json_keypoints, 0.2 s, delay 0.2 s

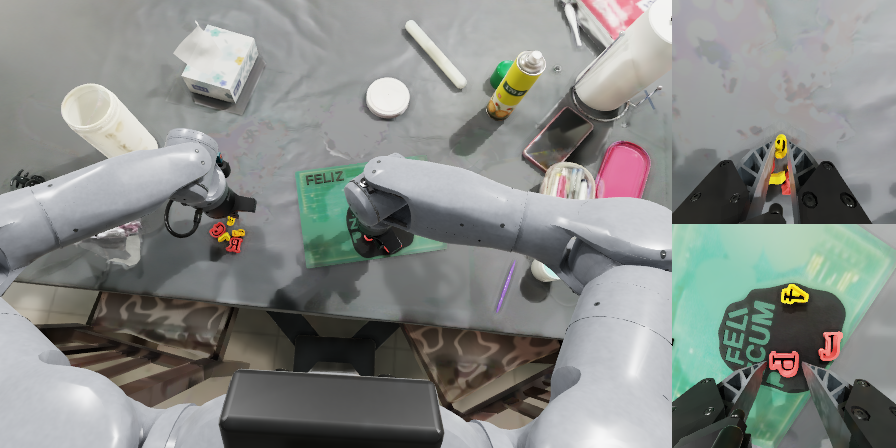R 328 -59 20, 0 -1 -100, -79 -62 1, 42. L 343 239 15, 0 1 -100, -5 -100 -1, 13. Camera 103 0 825, 28 2 -96, 5 -100 0
{"right": {"points": [327.9, -57.2, 140.2, 351.9, -39.8, 19.9, 303.2, -77.8, 20.5]}, "left": {"points": [342.9, 238.7, 135.2, 342.1, 222.9, 15.1, 343.8, 255.7, 15.3]}}

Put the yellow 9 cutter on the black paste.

{"right": {"points": [329.5, -56.9, 177.7, 354.1, -39.1, 57.5, 304.7, -77.5, 58.0]}, "left": {"points": [342.8, 238.6, 135.2, 342.2, 226.4, 15.1, 343.6, 252.1, 15.3]}}
